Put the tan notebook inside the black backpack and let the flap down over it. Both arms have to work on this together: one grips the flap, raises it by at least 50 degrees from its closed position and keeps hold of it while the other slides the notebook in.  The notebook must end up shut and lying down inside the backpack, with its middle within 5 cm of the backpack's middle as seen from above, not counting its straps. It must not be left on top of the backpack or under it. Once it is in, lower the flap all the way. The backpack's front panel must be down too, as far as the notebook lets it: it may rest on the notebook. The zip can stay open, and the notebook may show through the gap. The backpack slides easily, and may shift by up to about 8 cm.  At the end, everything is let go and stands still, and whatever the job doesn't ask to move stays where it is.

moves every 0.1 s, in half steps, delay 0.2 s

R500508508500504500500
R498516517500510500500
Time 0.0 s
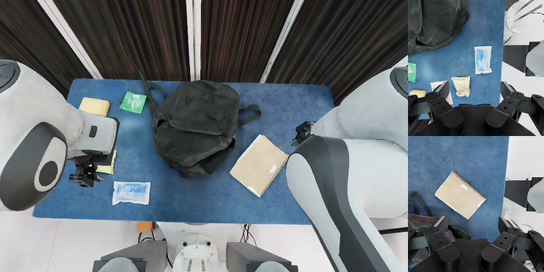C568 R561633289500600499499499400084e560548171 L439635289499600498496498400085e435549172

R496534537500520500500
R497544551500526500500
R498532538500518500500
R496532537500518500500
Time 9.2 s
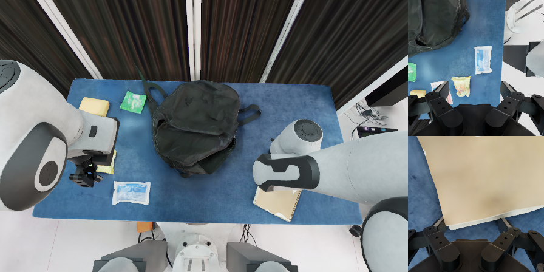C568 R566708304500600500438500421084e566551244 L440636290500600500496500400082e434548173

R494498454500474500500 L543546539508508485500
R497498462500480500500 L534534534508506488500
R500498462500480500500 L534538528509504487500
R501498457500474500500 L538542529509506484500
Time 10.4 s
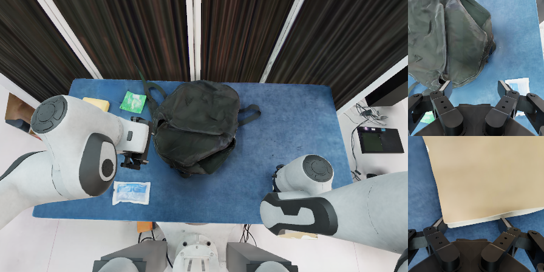C568 R570708283500600499474499404084e568547235 L462660306527595516486520403076e430542196

R537500495500506500500 L523530505505504491500
R538500497500506500500 L521528503505502491500
R535500497500506500500 L516528504504502496500
R524502497 L513522504504502496500
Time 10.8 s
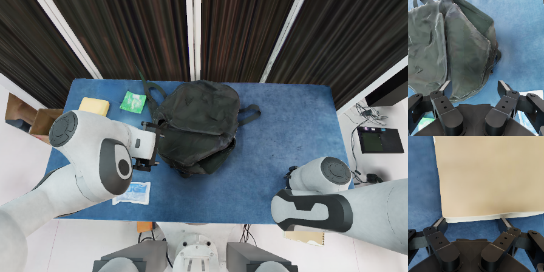C568 R581707282500600500468500405084e571547234 L468669307535592519485525405076e430541207

R514502499 L509512502
R513502498499502501500 L506510503
R515500498 L507510501
R518500498499502501500 L510514501501500499500
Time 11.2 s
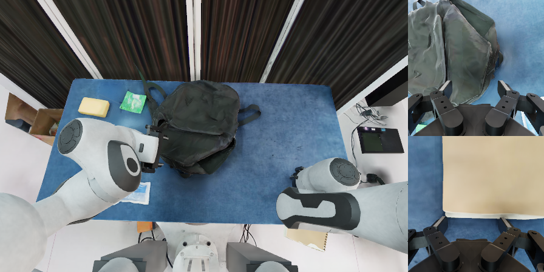C568 R584707281500600500466500406084e573547233 L470672307537591520484527405076e431541211

R517502496 L508514500
R514502497500502500500 L507512501501502499500
R513502498 L504508501
R507502498 L501506501
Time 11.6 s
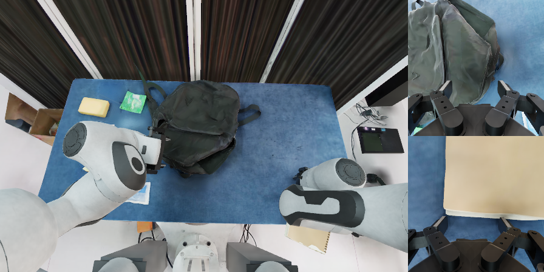C568 R587707281500600500465500406084e574547233 L471674307537590521484528405076e433541213

hold
hold
hold
hold
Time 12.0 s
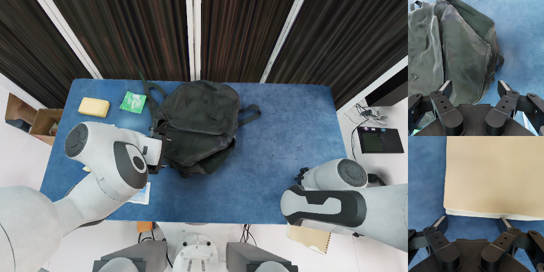C568 R588708281500600500464500407084e574547232 L472675307538590520484528405076e434541215

R503486500 L503510503
R503472500499502501500 L506518505
R513458498499510507473 L512534511
R518454495498516514473 L518542513
R527468492498522520469 L519546515501500499495
R531478493497526524478 L516542515501500499495
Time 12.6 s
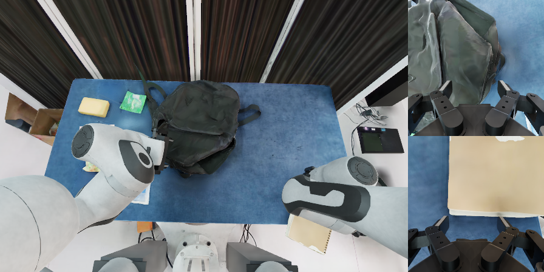C568 R590702281497600499459498409076e571545227 L473680308538590520484528405076e438542220

R532486489497526524487 L510524512501498499468
R533484487497526524500 L507512507501500499471
R530484484497526524500 L506492511501500499460
R529484480497526524500 L502484515499500499467
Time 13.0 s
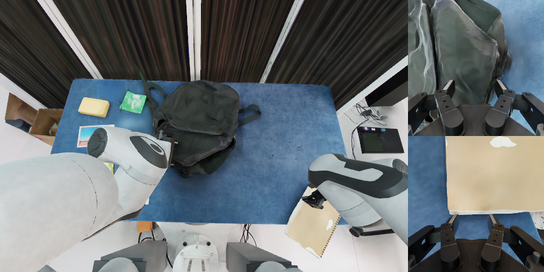C568 R598698278480598499443488419049e570543223 L476688311538590521484529405062e446544229

R529486477497526524500 L504476522499500499465
R524486479497526524500 L502478518499500499474
R523488478498526526500 L501478517500500500474
R526488475498526526500 L501480514497500500484
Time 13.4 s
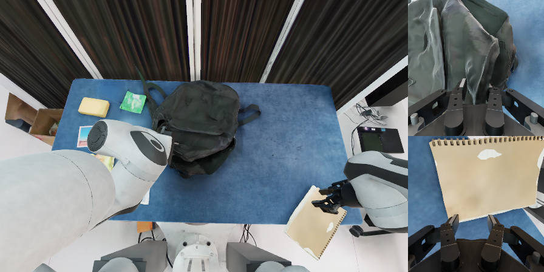C568 R604695273464593502431475432049e575544221 L477684315538590521484529406023e445544229

R523488472497526524500 L498472517493502502488
R520488475497524524500 L498464520489504503488
R517488475497522524500 L496450526479508508488
R520490472496524526500 L496442529474510511490
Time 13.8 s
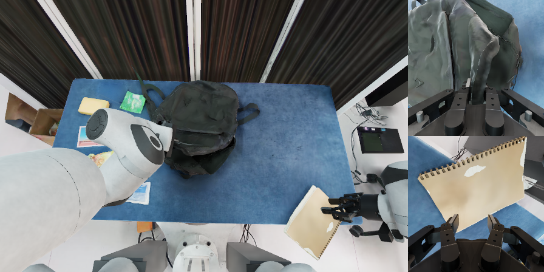C568 R610693265447584510424458450049e582545221 L477679319537591517482525405012e442544227

R520490469497524527500 L496438537469510513490
R518490471497524527500 L499442540469510513490
R516492471498524526500 L502452542469510513490
R516492471497522524500 L505454545469510513490
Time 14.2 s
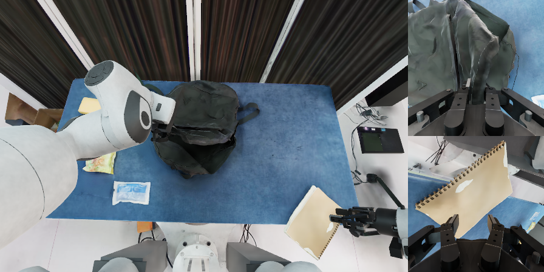C568 R614691259436575517425444464049e589548220 L477668325531595499475508404011e441544228

R514494470497522527500 L507454549471510514490
R515494468497522527500 L507456552471510514490
R513496465499522528500 L510462555469510513490
R511496464499522528500 L508464556468508511490
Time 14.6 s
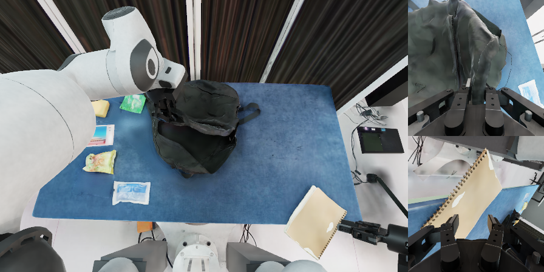C568 R618691250425561528434428481049e599552219 L479657335521594474467482408011e449551243

R510496466499522528500 L511468559471508511490
R511498467499520528500 L514470559472508510490
R507500466500520530500 L511480545479506508490
R506504467500518530500 L506486532483502506490
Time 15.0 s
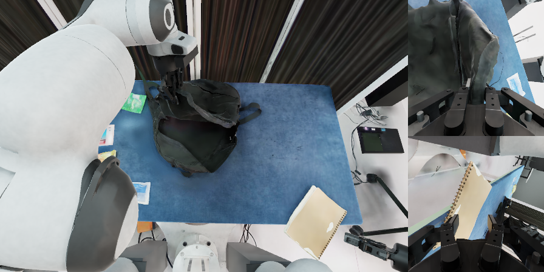C568 R619691242420547538446416491049e609558217 L481652345512589456463463415011e455563259

R501508466500518530500 L501490514493500505490
R500510467500518530500 L497492506
R496514472501518531500 L497498500
R494520473501518531500 L497498497
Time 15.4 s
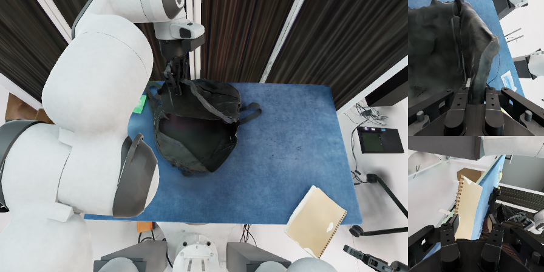C568 R619693233418530549466406499049e620567213 L482650350508584447462453420011e458575270

R489528482501516531500
R488534489504516531500
R482536505504512525500
R478540515504510517500
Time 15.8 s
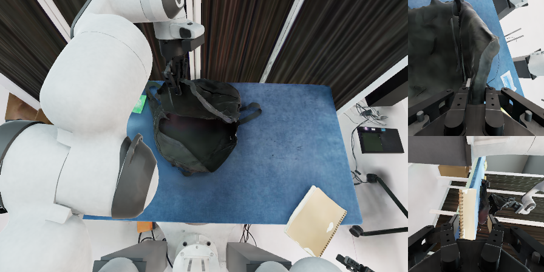C568 R616700226421508560492400503049e631582209 L482649350508585447462453420011e457575270

R471520535502504507500
R468506541
R476496532
R481496526
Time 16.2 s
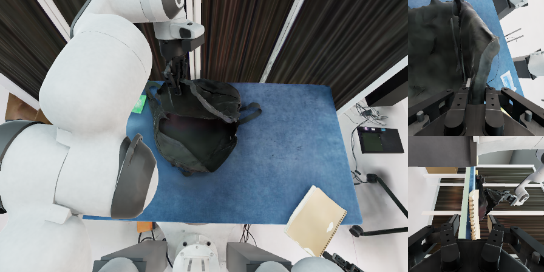C568 R610706229423501563500400502049e636591208 L482649350508585447462453420011e457575270

R484498523
R481498524
R484496523
R491496519
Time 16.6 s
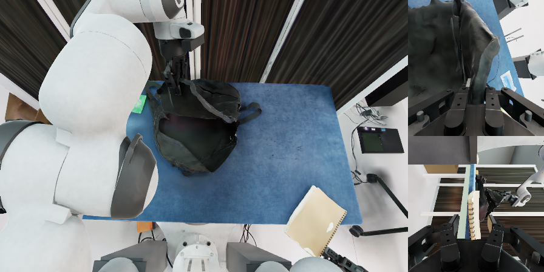C568 R605706233423501563500400502049e635589210 L482649350508585447462453420011e457575270

R494496516
R494496516
R492496517
R491496519
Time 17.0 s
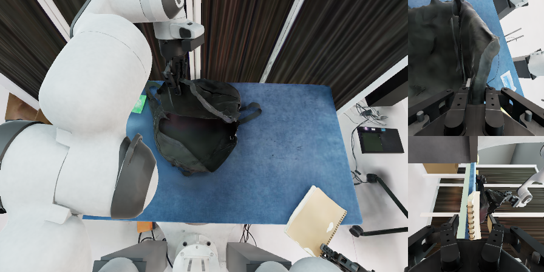C568 R602706235423501563500400502049e634589212 L482649350508585447462453420011e457575270

R492496517
R498496511
R502496507
R503496508
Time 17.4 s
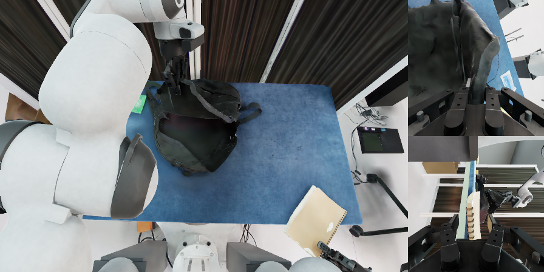C568 R600706237422501563500400502049e634588212 L482649350508585447462453420011e457575270

R503496508
R500496506
hold
hold
hold
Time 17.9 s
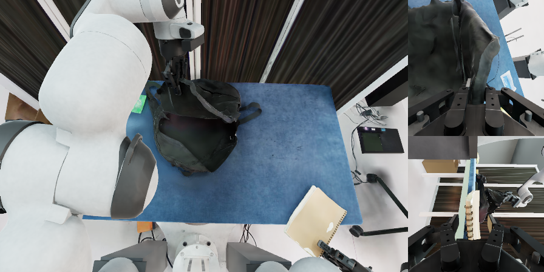C568 R601706237423501563500400502049e634588212 L482649350508585447462453420011e457575270

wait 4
R493500499500512497500
R487500496500524497500
R478498491499530499500
R480500490499530499500
R487502496500520497495
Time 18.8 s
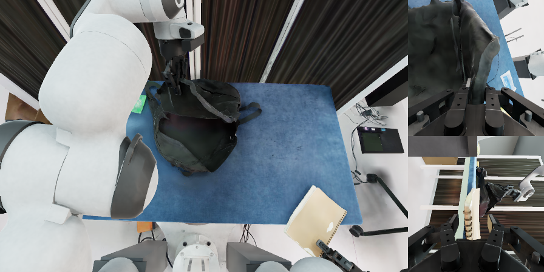C568 R599706237431502572499400502049e634587210 L482649350508585447462453420011e457575270

R490500499500512497495
R499500501499504499460
R500500500499500499460
R499500499500500500460
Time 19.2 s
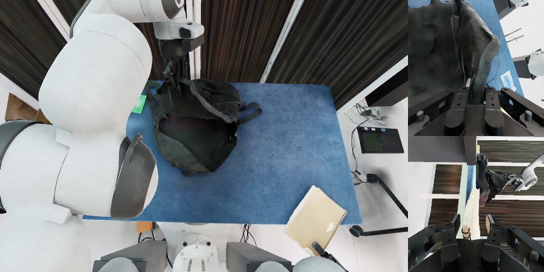C568 R597705237442503581499400502040e633586205 L482649350508585447462453420011e457575270

R499500499500500500468
R499500499500500500478
R499498499500500500487
R499500499500500500490
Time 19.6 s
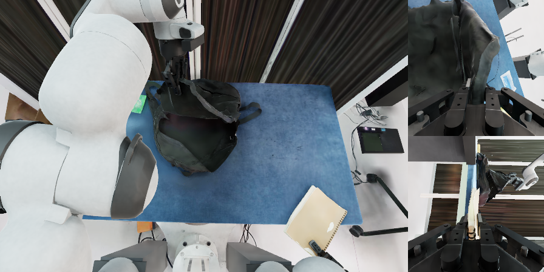C568 R597705237442503581498400502010e633586205 L482649350508585447462453420011e457575270

R499498499500500500490
R500490500500500500490
R500480500
R492458506
R482440514
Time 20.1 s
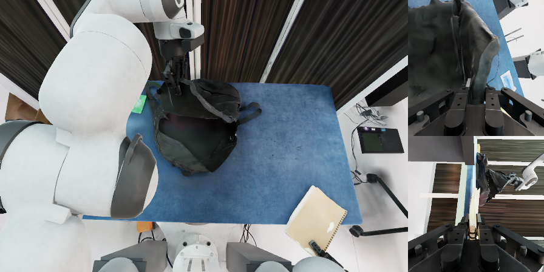C568 R597704237442503581498400502010e631583205 L482649350508585447462453420011e457575270

R475432518
R478438518
R489466509
R496488502
